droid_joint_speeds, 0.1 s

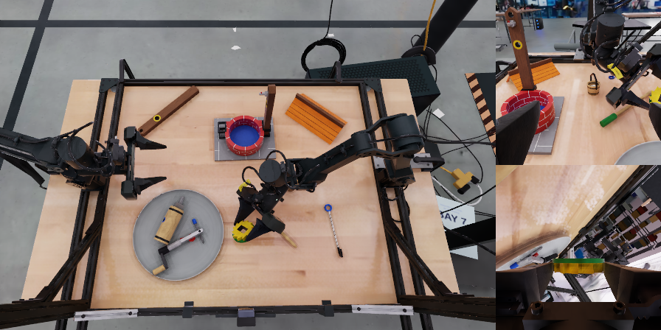R joints 7 117 52 38 -39 22, -165 2 86, -70 62 -34, -68 -45 58, 66. L joints -16 18 12 -2 -20 0, -13 207 204, 7 -99 -14, -100 -7 -5, 80. Camera -304 6 933, 36 -2 -93, -2 -100 2

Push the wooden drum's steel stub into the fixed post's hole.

[-0.29, 0.01, 0.30, -0.44, -0.65, 0.90, 0.69, 0.00, 0.00, 0.00, 0.00, 0.00, 0.00, 0.00]
